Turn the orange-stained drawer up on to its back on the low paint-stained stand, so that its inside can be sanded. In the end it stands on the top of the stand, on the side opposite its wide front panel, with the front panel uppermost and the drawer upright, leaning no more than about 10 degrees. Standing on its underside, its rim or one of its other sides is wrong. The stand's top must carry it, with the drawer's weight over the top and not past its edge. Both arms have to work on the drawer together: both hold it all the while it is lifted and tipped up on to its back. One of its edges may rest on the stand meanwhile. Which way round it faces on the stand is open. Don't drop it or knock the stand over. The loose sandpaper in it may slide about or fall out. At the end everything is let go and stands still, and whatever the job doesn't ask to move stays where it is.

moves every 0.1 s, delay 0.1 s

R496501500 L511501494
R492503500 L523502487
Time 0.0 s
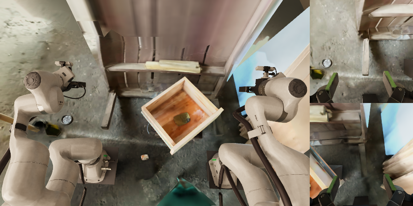C565 R627716371500588547600502495091e606672222 L386717381503589546600499497091e396671232

R487504500 L535503480
R483505500 L544503475
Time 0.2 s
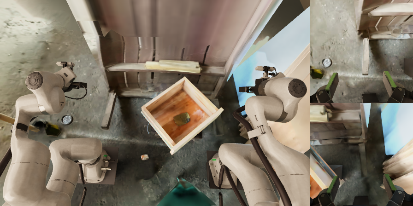C565 R626717370500589546600502495091e606672222 L389718380502589545600500496091e396672232

R480504500500499500500 L547503472501498499500
R483503499 L536502476
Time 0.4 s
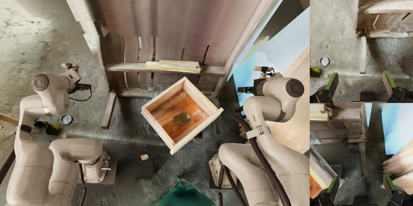C565 R625718370501589546600501496091e606672222 L395718378502589545600500496091e396675229

R482503499 L535503476
R482503499501500501500 L537504475500498498500
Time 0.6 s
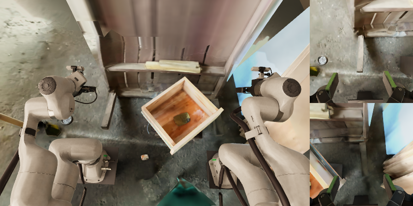C565 R623718371501589545600501497091e606672222 L401719374501589545600500497091e396679226

R480503498501499501500 L542505473500497498500
R483502498 L534504478500498498500
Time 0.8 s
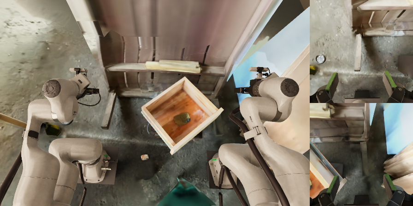C565 R621719370501589545600501497091e607672222 L406719371501590545600500497091e395682224

R482502498501499501500 L535504478500497498500
R481503498501499501500 L536504477500497498500
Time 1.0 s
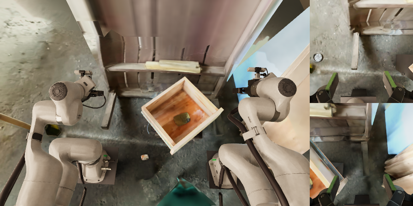C565 R619720370500590544600500498091e607672222 L412720368501590544600500498091e394685222

R479504498501498501500 L541505474499496498500
R482503498 L533504479500497499500
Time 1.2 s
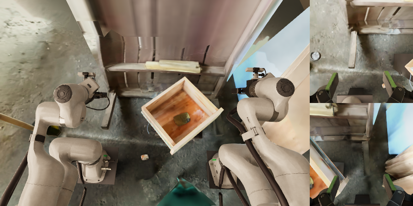C565 R617720370500590544600500499091e608672222 L417721366501590544600499499091e393687221

R482503498501498501500 L534504478500496499500
R482503498500498501500 L536504477499496498500
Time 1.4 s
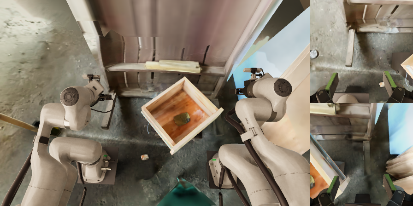C565 R615721370499590543600500501091e608672222 L422721363500590544600499501091e392689220

R480503498500497501500 L541505474498495498500
R483503498 L533502479499496499500
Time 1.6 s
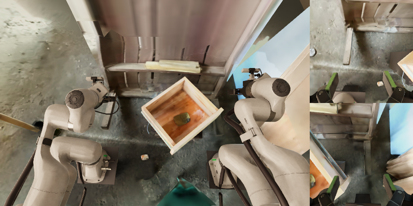C565 R613722370499590543600500503091e609672222 L427723360500590543600499503091e391690220

R482503498500497501500 L535500478499495499500
R482504498499497500500 L538500477498495498500
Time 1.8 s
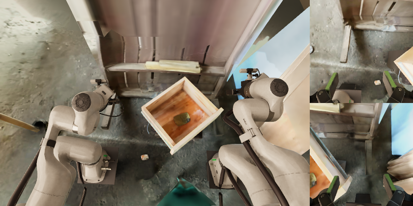C565 R611722370498590543600500504091e610672222 L432724357499590543600499504091e390691219

R480505498499496500500 L543501474498494498500
R483505498499497500500 L535500479498495499500
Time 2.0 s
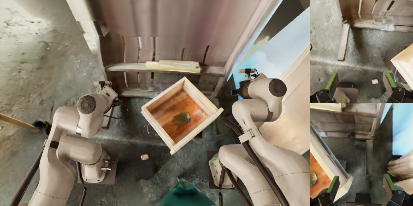C565 R609723370498591542600500506091e611672222 L437724354499591542600498507091e390691219

R483505498498496501500 L537501479497495499500
R482506498498495501500 L540502478496494499500
